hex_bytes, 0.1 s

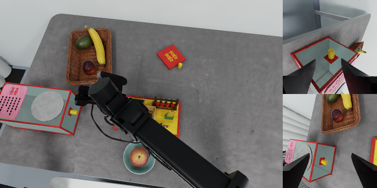R -153 570 231, -54 66 52, 79 60 7, 84. L -568 643 205, 39 69 62, 9 -69 72, 49. Camera 765, 0 92 38, 100 0 0

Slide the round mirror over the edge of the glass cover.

7967D78388087EC8670A88008008008008008006F4
